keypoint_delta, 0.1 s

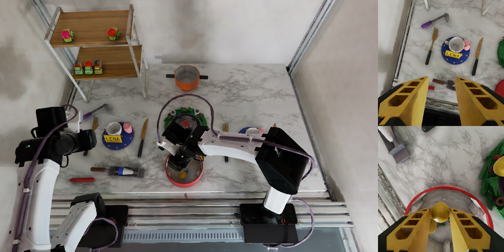R -40 790 297, -32 95 5, 48 12 87, 29. L -353 651 325, -10 84 53, 98 0 19, 41. Camera 850, 1 86 50, 100 -1 0

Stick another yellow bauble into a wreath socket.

R501499500502500506496499495 L500500500504500501496500499
